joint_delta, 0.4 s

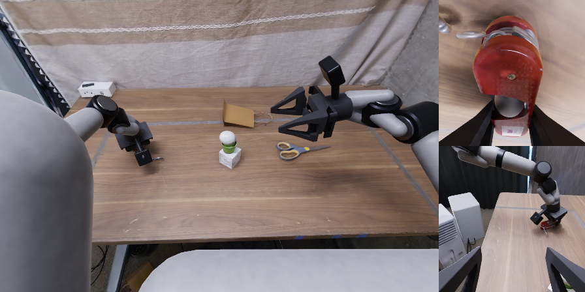R joints 5 46 12 -137 40 25 -79, 421 -70 283, -9 98 -17, 100 9 1, 61. L joints -36 41 -31 -69 -78 -41 -49, 592 344 20, 29 18 -94, -51 86 1, 31. Torso joints 707. Base. Camera 64 59 571, 69 0 -72, 0 -100 0

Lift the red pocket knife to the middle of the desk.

R500500500500500500500501 L500496504503500498500488 B500500500
